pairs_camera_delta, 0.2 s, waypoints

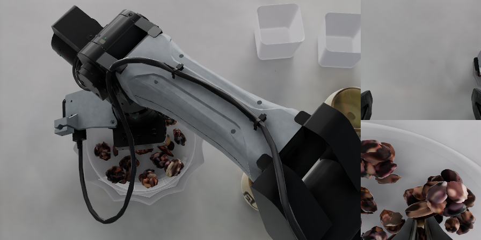R -53 14 789, 3 34 94, -11 -93 34, 10. L -315 -51 510, 0 -15 99, 100 0 1, 98. Camera 772, 0 -32 -95

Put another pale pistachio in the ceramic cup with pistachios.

R: position x=-6 y=-10 z=-10 rotation rx=+0.7 ry=-1.4 rz=+0.5 grip=-2 | L: position x=+0 y=+0 z=+0
